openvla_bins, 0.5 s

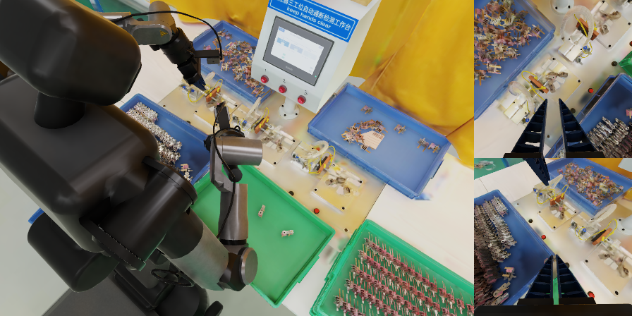R -48 -62 1021, -17 -19 97, 97 -21 13, 6. L -123 -262 1115, 39 44 81, 8 86 -50, 22. Camera 959, 0 -50 -86

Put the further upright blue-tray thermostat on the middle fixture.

226 102 144 127 124 121 0 128 128 128 128 128 128 55
